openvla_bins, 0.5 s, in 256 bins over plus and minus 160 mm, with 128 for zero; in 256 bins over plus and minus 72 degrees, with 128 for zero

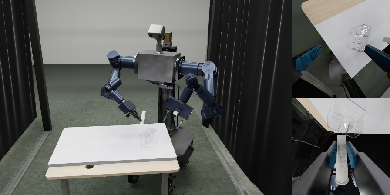R -37 148 1736, 73 68 -11, 23 -9 97, 20. L 160 169 1666, -40 86 32, -84 -48 23, 92. Base. Camera 918, 0 -94 -34

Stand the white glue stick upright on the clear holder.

167 155 122 147 162 117 0 128 128 128 128 128 128 255 128 128 128
